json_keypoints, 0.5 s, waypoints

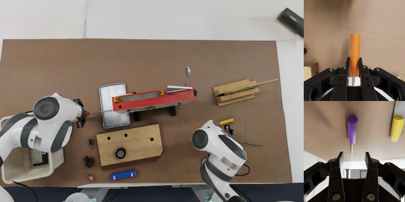R 361 -411 70, -9 -71 -69, 99 -13 0, 47. L 495 333 78, 1 7 -100, 98 18 2, 19. Camera 451 16 885, 13 -3 -99, -1 -100 3
{"right": {"points": [372.4, -325.4, 153.1, 327.6, -406.6, 69.9, 394.4, -415.5, 69.9]}, "left": {"points": [494.6, 323.9, 197.4, 514.5, 336.0, 78.1, 476.4, 329.3, 77.4]}}

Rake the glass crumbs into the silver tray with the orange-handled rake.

{"right": {"points": [372.4, -325.8, 153.0, 326.8, -406.6, 69.7, 393.8, -415.6, 69.3]}, "left": {"points": [498.2, 306.7, 193.7, 508.6, 317.0, 74.2, 488.9, 313.5, 73.8]}}
